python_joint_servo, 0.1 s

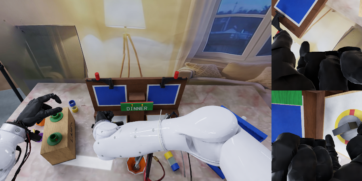R joints -19 -92 -23 -74 -69 16 46, 481 114 101, 29 -40 -87, -81 -58 0, 48, tips -26 -121 183, -21 -182 187, -18 -134 104, -4 -136 98, 14 -135 95. L joints 114 -52 -106 -109 11 -10 1, 452 306 272, 41 -91 1, 91 41 0, 23, tips 11 137 194, 11 171 182, 1 131 108, 14 131 99, 30 132 94. Camera 84 -9 723, 71 2 -70, 3 -100 0
right.servo_j([-0.340, -1.613, -0.405, -1.295, -1.207, 0.286, 0.806])
right.gripper.move(0.048)
right.move_thumb(-0.026, -0.121, 0.183)
right.move_index(-0.021, -0.182, 0.187)
right.move_middle(-0.018, -0.134, 0.104)
right.move_ring(-0.004, -0.136, 0.098)
right.move_little(0.014, -0.135, 0.095)
left.servo_j([1.996, -0.900, -1.850, -1.903, 0.195, -0.178, 0.018])
left.gripper.move(0.023)
left.move_thumb(0.011, 0.137, 0.194)
left.move_index(0.011, 0.171, 0.182)
left.move_middle(0.001, 0.131, 0.108)
left.move_ring(0.014, 0.131, 0.099)
left.move_little(0.030, 0.132, 0.094)

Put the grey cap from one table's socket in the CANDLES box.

right.servo_j([-0.355, -1.616, -0.412, -1.268, -1.211, 0.286, 0.784])
right.gripper.move(0.050)
right.move_index(-0.021, -0.181, 0.187)
left.gripper.move(0.025)
left.move_thumb(0.012, 0.137, 0.194)
left.move_index(0.012, 0.170, 0.182)
